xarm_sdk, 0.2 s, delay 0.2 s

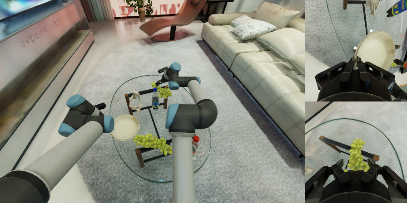R 955 -128 107, 41 33 -85, 56 -83 -6, 85. L 492 248 155, 1 -33 -95, 0 -95 33, 8. Camera 65 -13 850, 67 -3 -74, -7 -100 -3
right.set_servo_cartesian([954.7, -127.8, 106.9, -176.2, -31.4, 32.2])
right.set_gripper_position(847)
left.set_servo_cartesian([492.1, 248.4, 154.5, 161.0, -0.8, 0.0])
left.set_gripper_position(81)

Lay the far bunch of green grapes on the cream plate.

right.set_servo_cartesian([954.7, -127.6, 106.8, -176.2, -31.4, 32.2])
right.set_gripper_position(850)
left.set_servo_cartesian([588.3, 307.8, 124.3, 161.6, -0.8, -0.1])
left.set_gripper_position(0)
